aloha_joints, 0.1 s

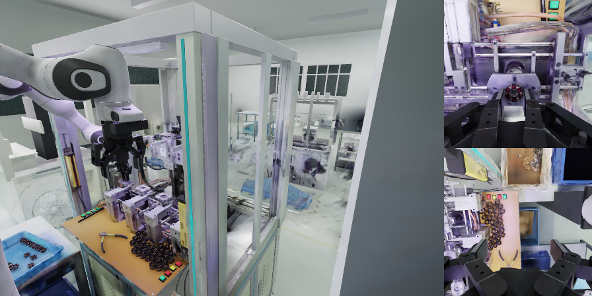R joints -1 -41 -1 -153 1 111 46, 327 -256 651, -1 2 -100, -100 5 1, 85. L joints 19 35 -20 -111 20 145 122, 628 251 388, 4 1 -100, 1 100 1, 24. Camera 7 -815 897, 80 52 -29, 55 -84 0
[0.339, 0.606, -0.344, -1.942, 0.348, 2.531, 2.134, 0.28, -0.019, -0.721, -0.012, -2.673, 0.017, 1.945, 0.795, 1.00]

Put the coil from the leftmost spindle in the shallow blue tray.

[0.364, 0.533, -0.374, -1.964, 0.297, 2.476, 2.162, 0.00, -0.019, -0.721, -0.012, -2.673, 0.017, 1.945, 0.795, 1.00]
